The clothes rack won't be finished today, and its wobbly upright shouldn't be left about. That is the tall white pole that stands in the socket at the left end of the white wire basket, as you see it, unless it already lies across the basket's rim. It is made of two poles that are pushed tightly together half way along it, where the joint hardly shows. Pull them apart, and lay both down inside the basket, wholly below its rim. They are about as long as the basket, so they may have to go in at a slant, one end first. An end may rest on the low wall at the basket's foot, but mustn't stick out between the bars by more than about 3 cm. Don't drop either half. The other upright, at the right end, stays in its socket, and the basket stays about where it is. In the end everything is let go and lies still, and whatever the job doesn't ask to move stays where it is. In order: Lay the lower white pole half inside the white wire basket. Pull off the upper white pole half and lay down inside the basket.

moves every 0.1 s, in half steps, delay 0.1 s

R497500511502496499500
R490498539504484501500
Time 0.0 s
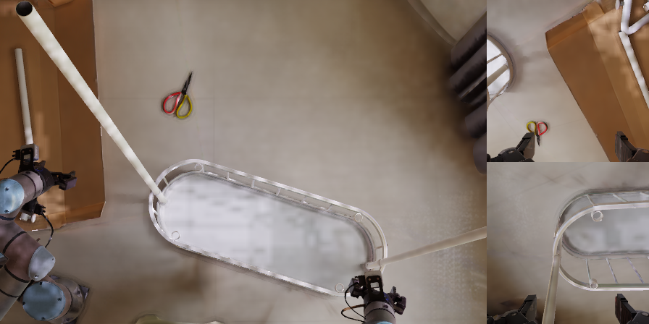C578 R596937259519587545407501536087 L373939343516589543407500536087

R475496586509466503500
R451494640516446505500
R416494695523424507500
R371498744529404512500
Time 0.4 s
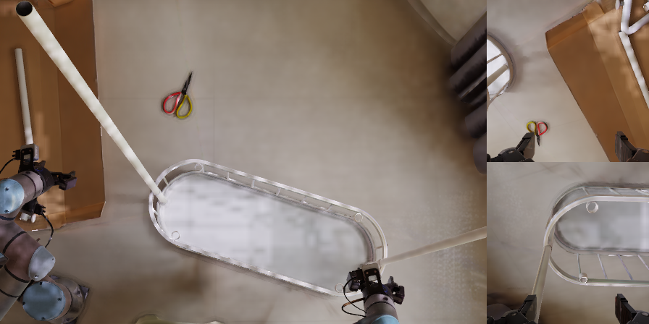C578 R593936267512586550403499525087 L373939343516589543407500536087

R386500701524420509500
R341506724529410512500
R374506663522434510500
R317514689528418514500
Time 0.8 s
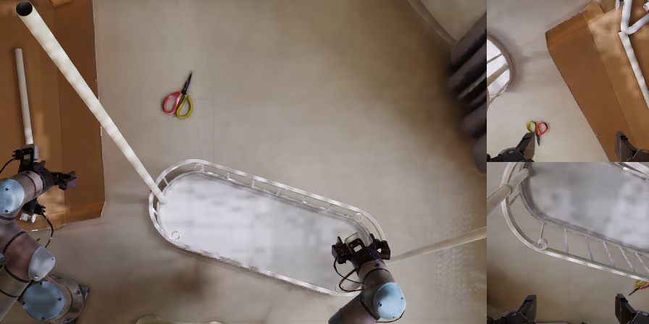C578 R579936294488579560401494489087 L373939343516589543407500536087

R355512642520436510500
R285524668528418516500
R329520627521436512500
R255532645527418519500
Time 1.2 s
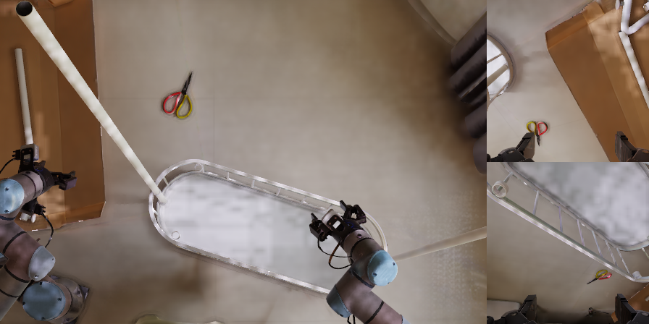C578 R559938314466572560409491458087 L373939343516589543407500536087

R306526607521438514500
R232540614528422520500
R291532580520440517500
R220548578526426523500
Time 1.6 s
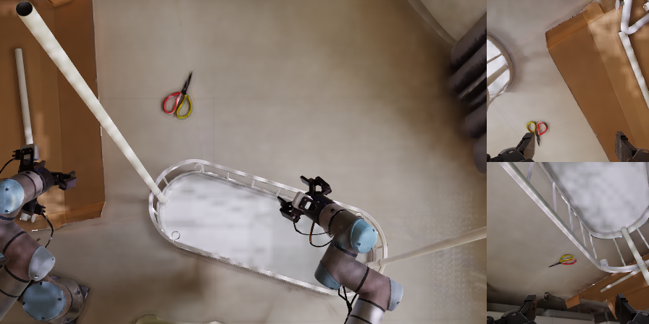C578 R533942329444563553427491433087 L373939343516589543407500536087

R284538553518442517500
R223552541523430524500
R287540525518448517500
R240552508520438523500
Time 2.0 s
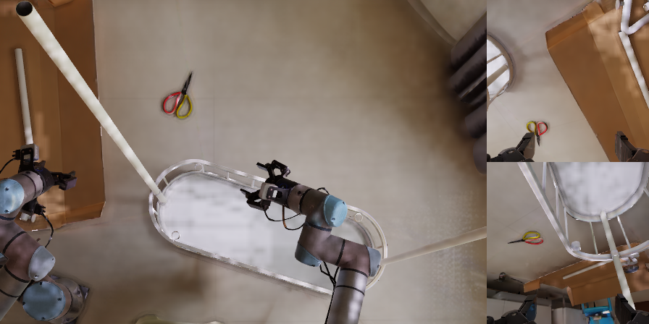C578 R503947337426553540448493415087 L373939343516589543407500536087

R217560489521434527500
R271550486518446522500
R268554470516448522500
R297550463513454521500
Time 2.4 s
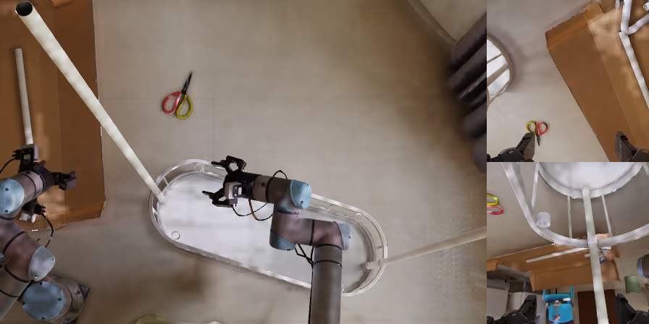C578 R473954337413543524472496404087 L373939343516589543407500536087

R333542464510462518500
R384530472508474512500
R429518481504484507500
R463510491503492503500
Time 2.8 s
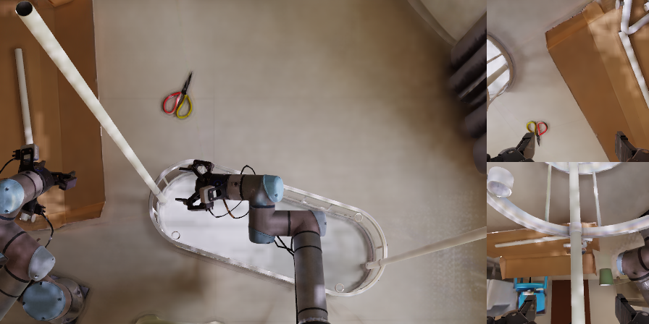C578 R452959333407535511488499401087 L373939343516589543407500536087

R482504495
R491502499
R496500499
hold
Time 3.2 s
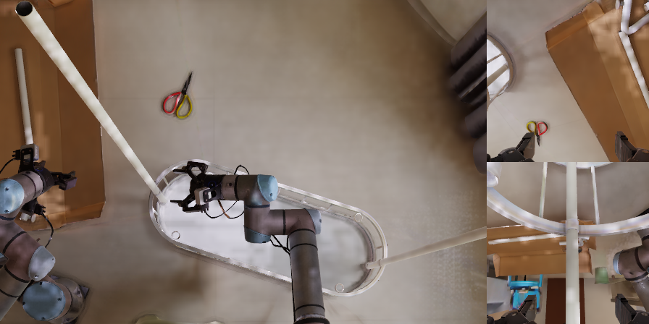C578 R449960332407534509490500400087 L373939343516589543407500536087

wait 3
L512486505501502496500
L547442514507508483500
L595376528514518466500
L648290541526532445500
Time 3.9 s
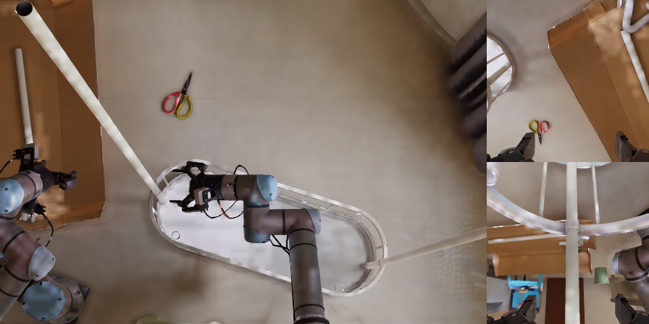C578 R449959332407534509491500400087 L375937343519588543407502537087

L629312534524528450500
L658246533535540438500
L616302521527532453500
L642230515540544441500
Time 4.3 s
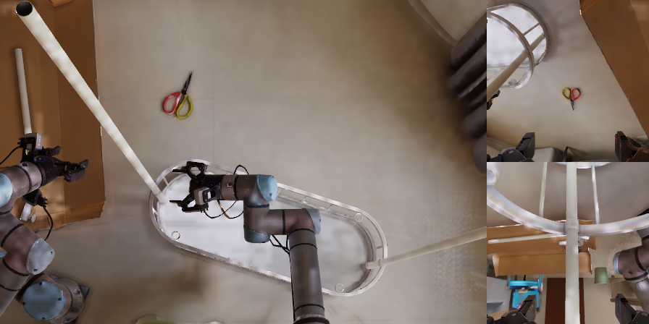C578 R449960332407534509491500400087 L391913348543577548415517549087

L606288508532534456500
L624214494547546443500
L591276489536536457500
L603212467552548447500
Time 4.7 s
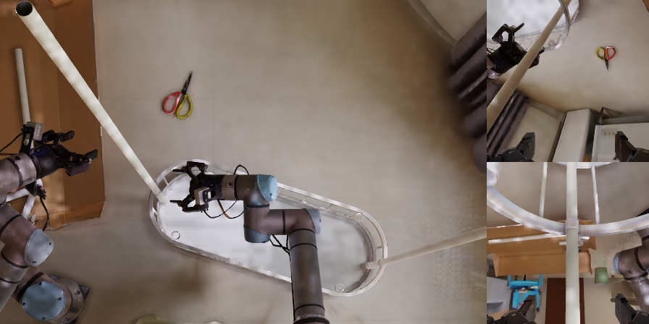C578 R449960332407534509490500400087 L406884349565558549429526565087

L574278470541538459500
L576228444554548453500
L552294454543536465500
L549262430555544461500
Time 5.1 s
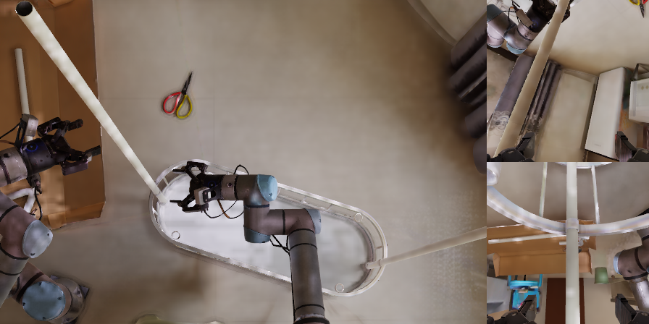C578 R449959332407534509490500400087 L417854345583534544447524581087

L539260414561546461500
L527310428549538469500
L520326424550534471500
L511372437539526479500
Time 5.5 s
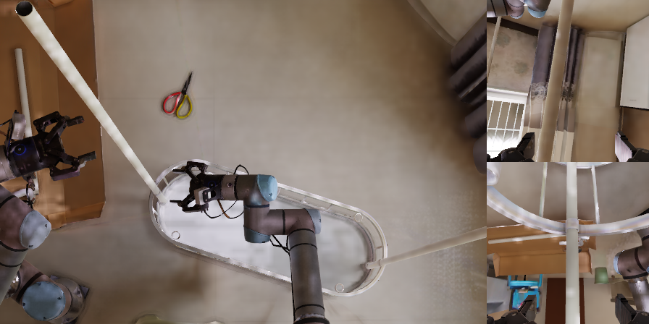C578 R449959332407534509490500400087 L422827337593512533465511593087

L506412454527518485500
L503446470518512490500
L501470483509506495500
L499484492506504498500
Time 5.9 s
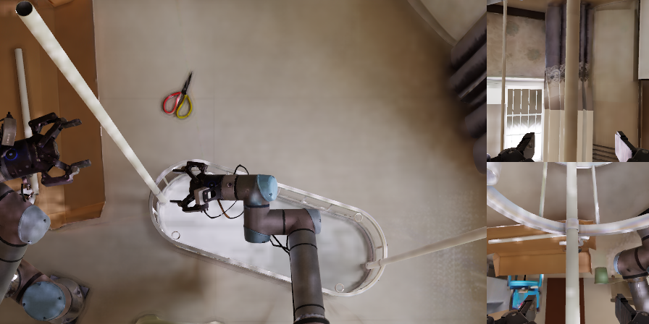C578 R449959332407534509490500400087 L423815331597501526474501597087

L499492498
L500496500
hold
hold
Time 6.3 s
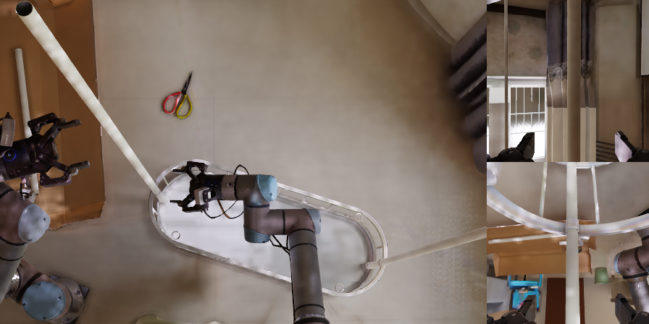C578 R449959332407534509490500400087 L423814330597500525475500597087

hold
hold
R484488501500500500482 L514490504498498501482
R467478502500500500482 L530478509497498499482
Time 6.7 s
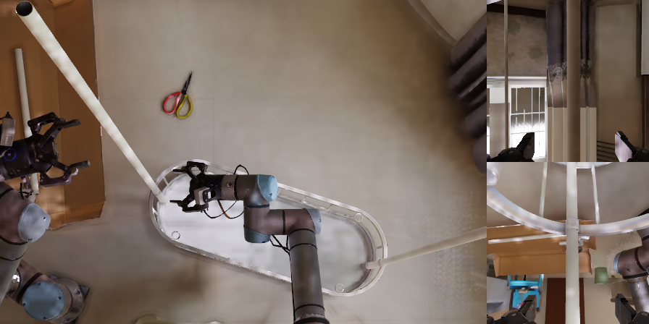C578 R449959332407534509490500400087 L423813330597500525475499597087

R451466505500500500482 L546468512497498499482
R441460506 L557460513
R437456508498500501490 L562456516500500500492
R433456507 L564454515
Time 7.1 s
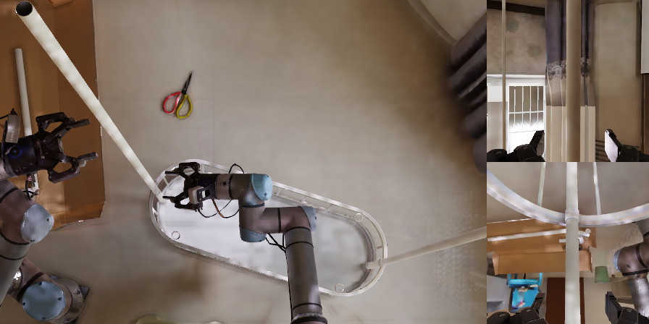C578 R444956332407534509490500400069 L428810332597500525475500597069

R433454507 L566454516
R431454508 L566454516
R447466505 L550466513
R463476503 L534478508
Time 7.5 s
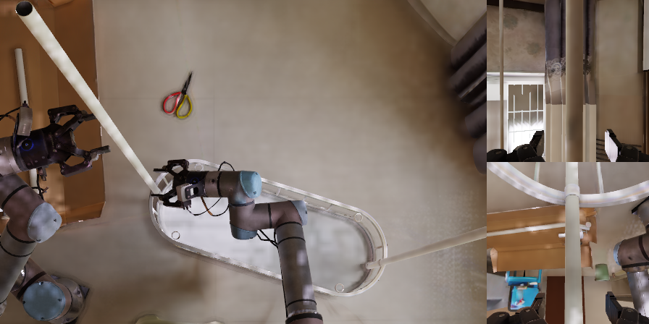C578 R436950333406534509490499400070 L435804334597500525475500597069

R480486502 L520488504
R490494501 L511494501
R494498502 L506498500
hold
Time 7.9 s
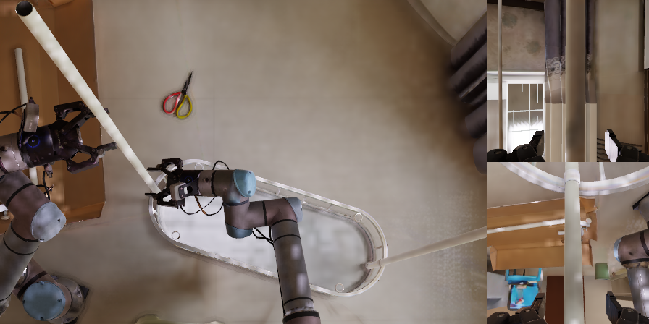C578 R433948333406534509490499400070 L439802334597500525475500597069

hold
hold
R500500500500500500460 L500502500498500501460
R502500499500500500460 L500500500500500500460
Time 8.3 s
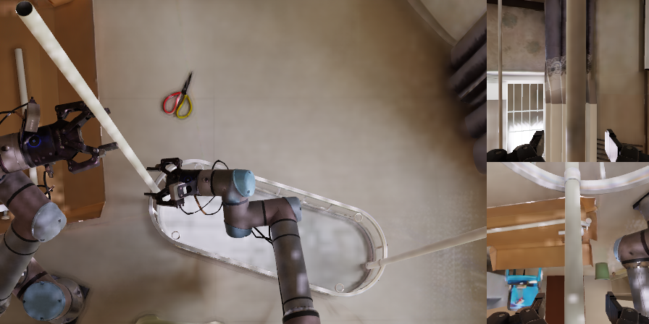C578 R432948334406534509490499400070 L439802334597500525475500597069

R502500499500500500460 L498500501500500500460
hold
R502500499500500500460 L498500501499500498460
R502500499500500500460 L498500501499500498460
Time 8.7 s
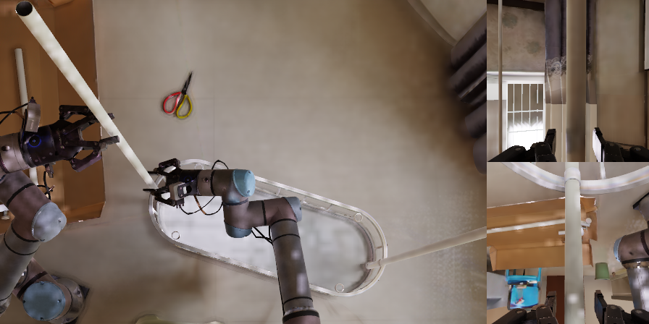C578 R432948334406534509490499400039 L439802334597500525475500597037

R502500499500500500469 L498500501499500498470
R500498500500500500470 L500502500500500500470
R500498500500500500474 L500500500500500500477
R500498500500500500478 L500500500500500500478
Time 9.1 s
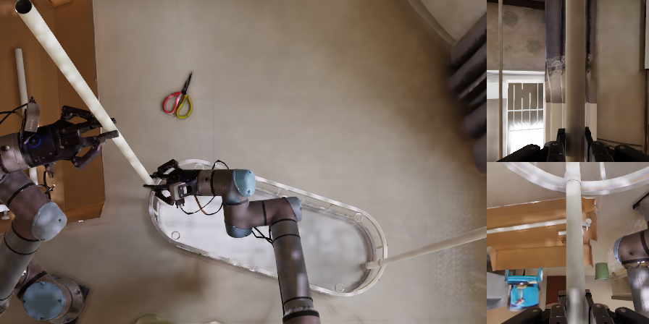C578 R433948334406534509490499400022 L439802334597499525475500597022

R500498500500500500478 L500500500500500500478
R500498500500500500478 L500500500500500500478
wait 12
L500494500
L500486500
L500474500
L500462500
L499450498
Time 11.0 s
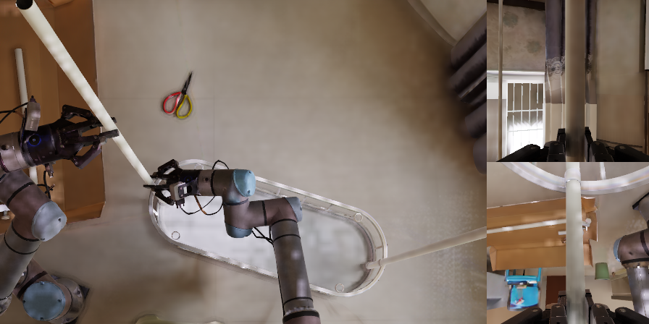C578 R433948334406534509490499400022 L439801335597500525475501597021

L497442497
L499438498
L499436498
L500452500
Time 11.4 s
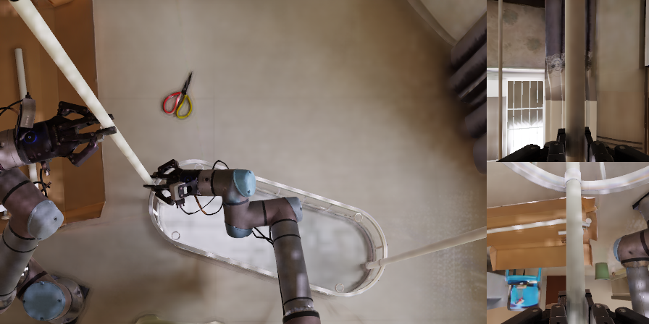C578 R433948334406534509490499400022 L439795335597500525475500597021

L499466498
L499480498
L499490498
L499494498
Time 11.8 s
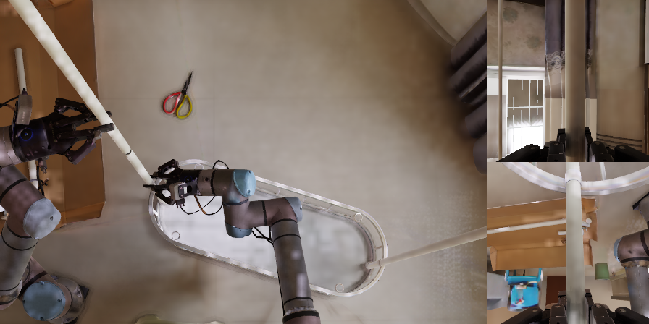C578 R433948334407534509490499400022 L439790335597500525475500597021

hold
hold
hold
hold
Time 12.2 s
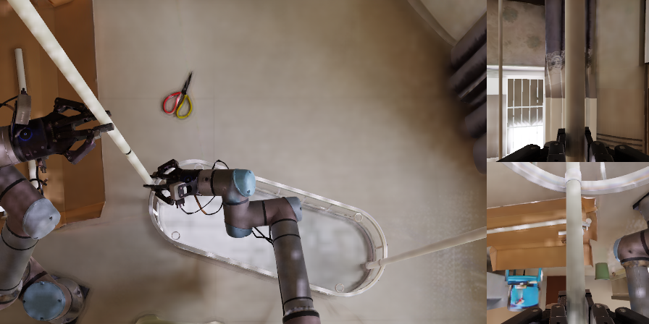C578 R433948334407534509490499400022 L439789334597500525475500597021

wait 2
L492500540500486500490
L463502627500460500490
L427502709500432500490
L409502727500426500490
L422502681500440500490
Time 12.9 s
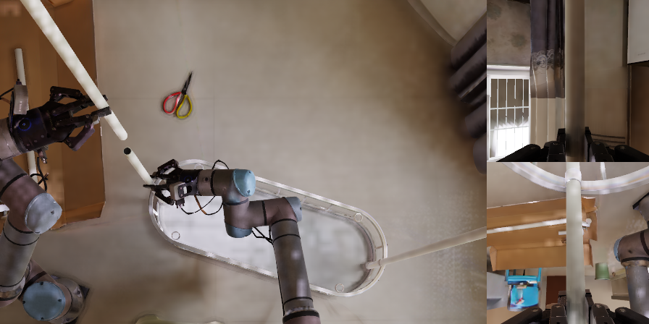C578 R433948334406534509490499400022 L436790346593500538462500593021

L444502619500460500490
L467502565500478500490
L481502533500490500490
L490500516
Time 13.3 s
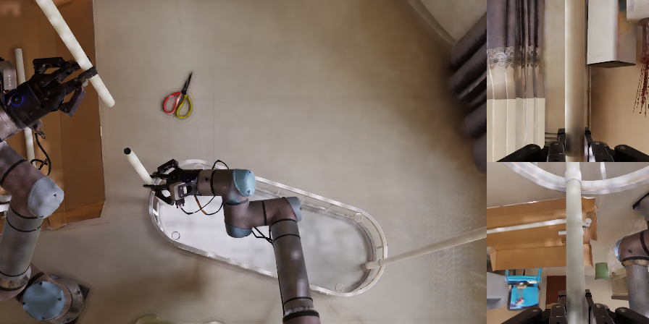C578 R433948334406534509490499400022 L428790364583500555445500583021

L494500508
L497500503
hold
hold
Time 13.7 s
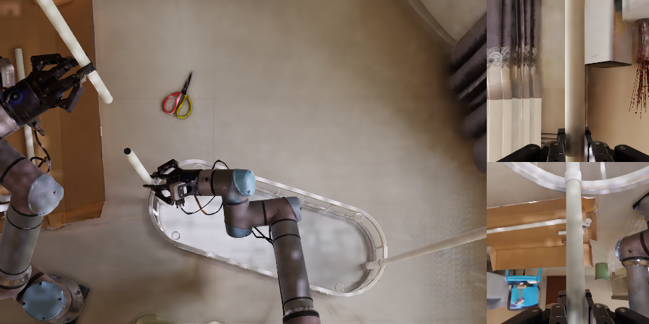C578 R433948334406534509490499400022 L427790365582500557443500582021

R500478500
R500458500
R500416500
R500382500
R500352500
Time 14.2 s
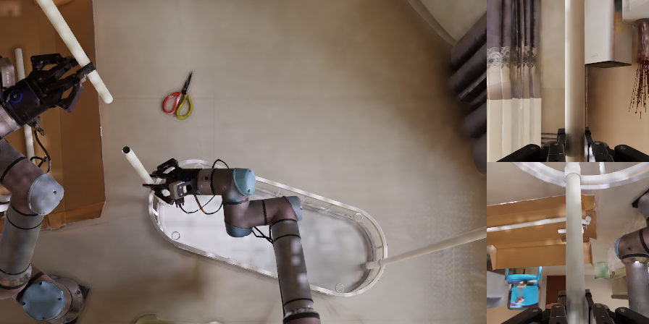C578 R433944334406534509490499400022 L427790366582500557443500582021

R500332500
R501320497
R501360497
R501356497
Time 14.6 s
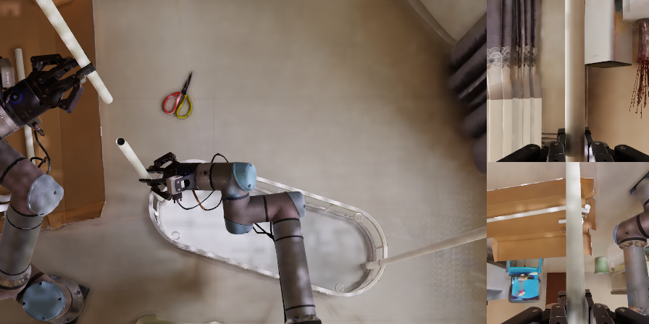C578 R433925334406534509490499400022 L427790365583499557443500583021

R501352497
R501336497
R501324497
R501316497
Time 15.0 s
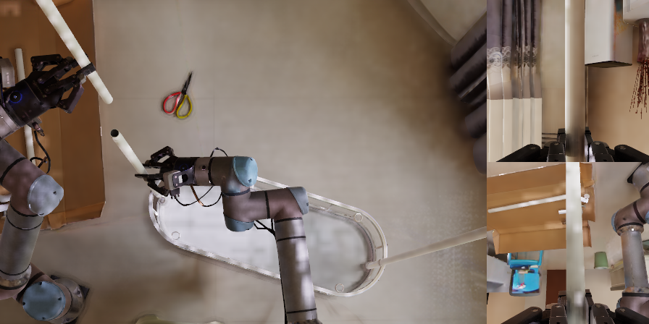C578 R433907334406534509490499400022 L427790365583499556444500583021

R501360497
R500406500
R500446500
R500474500
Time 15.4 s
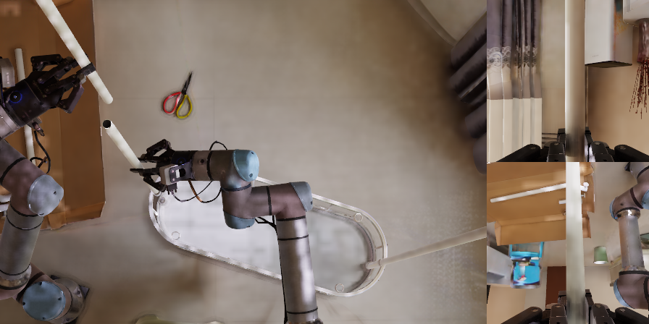C578 R433889333406534509491499400022 L427790365583499556444500583021

R500488500
R501496502
hold
hold
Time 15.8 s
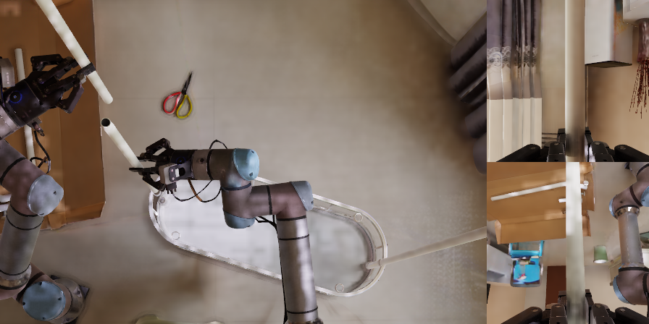C578 R433887333406534509491499400022 L427790365583499556444500583021

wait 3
R509512503499502498490
R531538511499506490490
R567580518495514478490
R612626523493520465490
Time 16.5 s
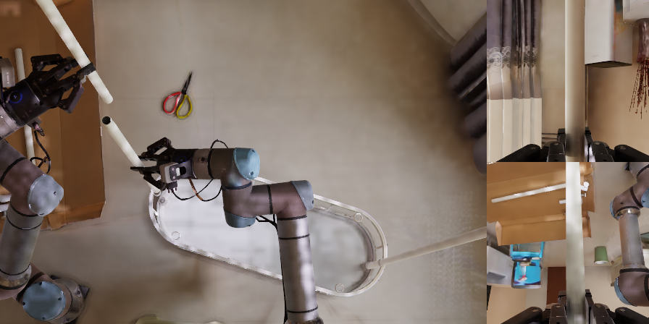C578 R434889334407536509489499401022 L427790365583499557443500583021

R661678517488524449490
R638652510490520457490
R674684492485520448490
R708712462480518439490
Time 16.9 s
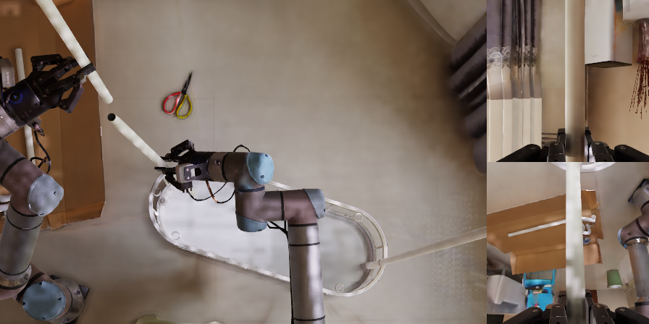C578 R449906337415551516480498402022 L427790365583499557443500583021

R672674461483514449490
R708702428477510440490
R656648437481506456490
R691676401472504446490
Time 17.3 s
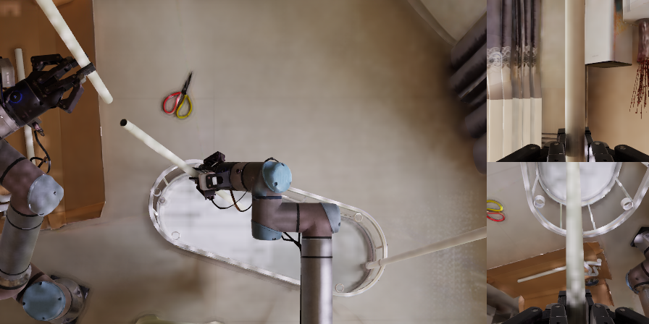C578 R472929333431570516473496404022 L427790365582499557443500582021

R644632418479502461490
R679658377469498451490
R636618399476498464490
R667640360469492455490
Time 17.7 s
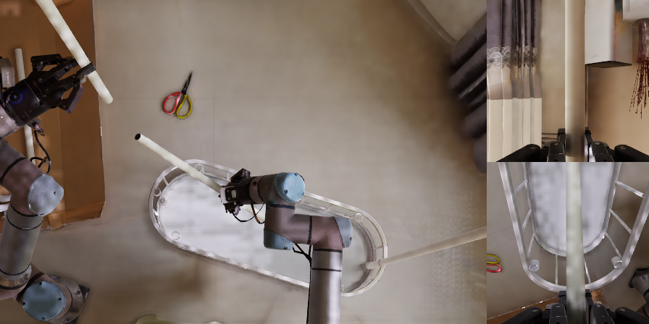C578 R492948322446584509470491405022 L427790365582499557443500582021

R682646328462488453490
R648618353469490462490
R650616334465486463490
R637602334464486466490
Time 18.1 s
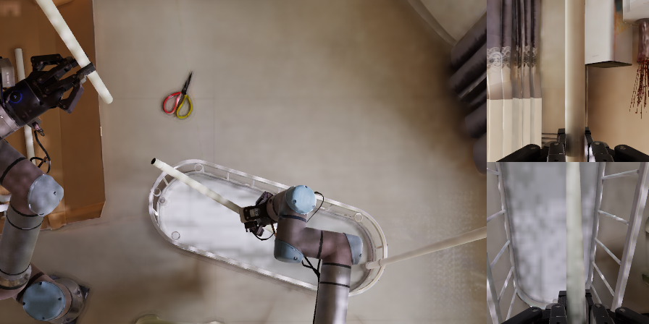C578 R512964305462592496471483406022 L427790365582499557443500582021

R625590340465486469490
R600570367471488476490
R567546407481490485490
R538526443489494491490
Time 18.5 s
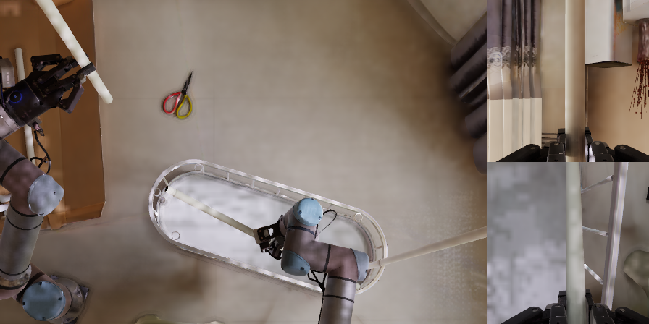C578 R527976287474595481474474407022 L427790365582499557443500582021

R519512469494496496490
R510504484
R503502491
R503500495
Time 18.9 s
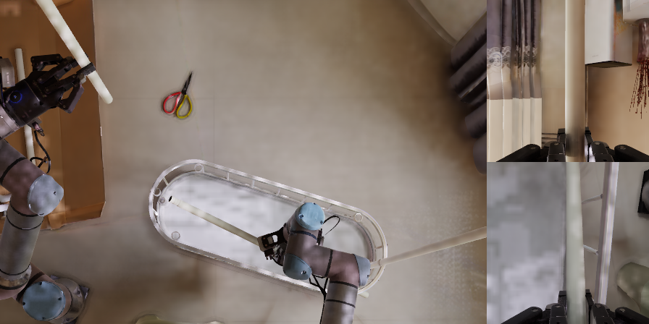C578 R530978282477595477475471408022 L427790365582499557443500582021

hold
hold
hold
hold
